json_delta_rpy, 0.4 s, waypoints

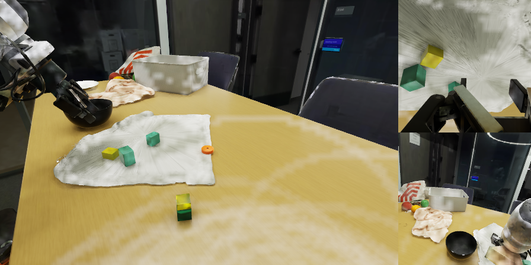R 428 249 108, 49 -25 -83, 60 79 11, 57. Camera 161 -338 334, 71 53 -46, 59 -80 -1

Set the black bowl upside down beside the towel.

{"arm": {"position": {"x": 29.9, "y": 119.9, "z": 3.6}, "rotation": {"roll": -6.9, "pitch": -11.7, "yaw": 1.4}}}
